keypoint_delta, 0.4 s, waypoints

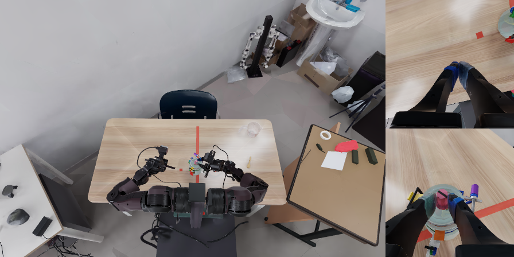R 30 1201 491, -87 36 33, 35 1 94, 14. L -161 1152 460, 12 91 41, 96 0 -29, 0. Camera 1337, 0 86 51, 100 0 0

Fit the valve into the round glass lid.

R499507501505499513495499487 L501500500499500500499500500
